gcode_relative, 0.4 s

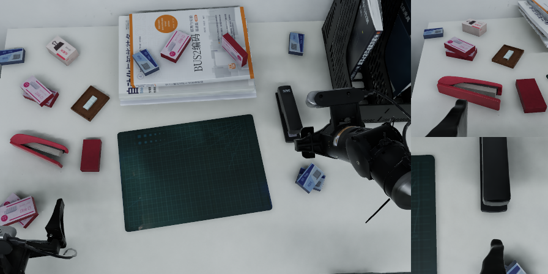R 293 -246 113, 44 3 -90, 8 -100 0, 64. L 168 278 157, 95 -5 -32, -6 -100 -3, 101. Camera -3 -10 854, 38 -2 -93, -3 -100 0

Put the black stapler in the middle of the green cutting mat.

T1 G91 G1 X33.9 Y15.6 Z-13.2 A-0.7 B2.8 C0.6 S59.7
